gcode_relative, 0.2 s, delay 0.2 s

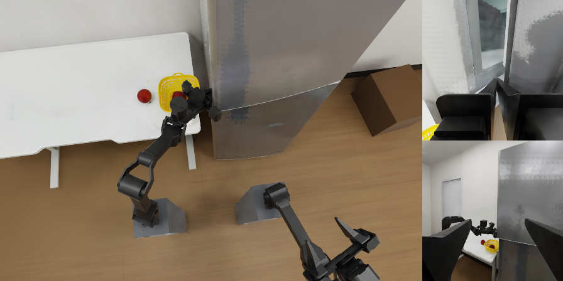R -124 -249 556, 85 45 28, 45 -89 5, 86. L 413 -69 331, 60 -80 -5, -80 -60 2, 0. Camera -85 14 1224, 32 -4 -95, -13 -99 0

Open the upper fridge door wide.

T2 G91 G1 X-7.8 Y-0.9 Z0.9 A0.0 B0.0 C-0.2 S0.0
